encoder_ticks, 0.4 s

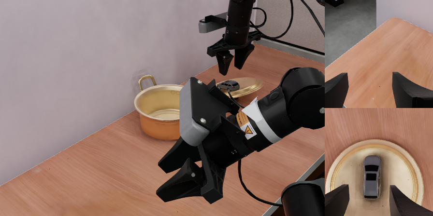R joints -12 114 -90 -1 63 2, 415 -233 94, 12 -3 -99, -19 -98 1, 48. L joints 37 31 -28 1 41 -2, 155 292 201, 59 52 -62, 66 -75 0, 55. Camera -174 643 615, 59 -61 -53, -73 -68 -2
1917,3343,1024,2039,2765,2067,48,2468,2402,1727,2063,2515,2024,55

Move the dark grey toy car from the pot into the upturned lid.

1916,3220,1124,2038,2701,2069,50,2468,2402,1727,2063,2515,2024,55
